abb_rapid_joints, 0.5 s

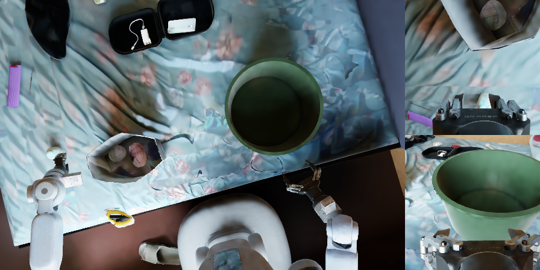R joints -114 76 72 136 19 -33 -38, 290 -335 204, 76 21 -61, 26 -97 0, 103. L joints -43 -17 84 -83 9 4 57, 557 535 229, 37 17 -91, -91 23 -33, 46. Camera 445 -63 1488, 5 3 -100, -27 -96 -5
T_ROB_R: MoveAbsJ [-113.6,76.1,71.8,135.6,18.8,-33.2,-37.9], vmax, fine, tool0;
T_ROB_R: g_MoveTo 103.4;
T_ROB_L: MoveAbsJ [-42.8,-16.6,84.1,-83.5,8.7,4.0,56.8], vmax, fine, tool0;
T_ROB_L: g_MoveTo 46.2;

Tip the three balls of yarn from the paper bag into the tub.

T_ROB_L: MoveAbsJ [-43.0,-22.0,77.3,-68.3,-20.8,8.5,71.4], vmax, fine, tool0;
T_ROB_L: g_MoveTo 44.5;
